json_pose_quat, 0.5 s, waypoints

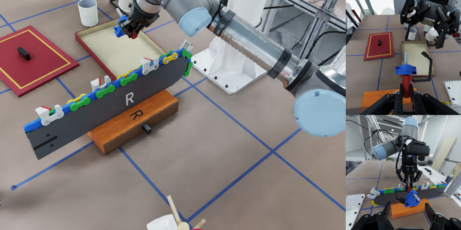R 362 -211 329, 31 84 -45, 95 -29 12, 87. L 414 -106 280, -3 -50 -87, -100 6 0, 20. Camera 936 621 904, -47 -46 -75, -75 66 7
{"right": {"position": [0.362, -0.211, 0.329], "rotation": [0.269, -0.664, -0.532, -0.451], "gripper": 0.087}, "left": {"position": [0.414, -0.106, 0.280], "rotation": [0.189, 0.661, -0.704, 0.178], "gripper": 0.020}}

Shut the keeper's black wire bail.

{"right": {"position": [0.366, -0.199, 0.323], "rotation": [0.272, -0.662, -0.530, -0.455], "gripper": 0.088}, "left": {"gripper": 0.000}}
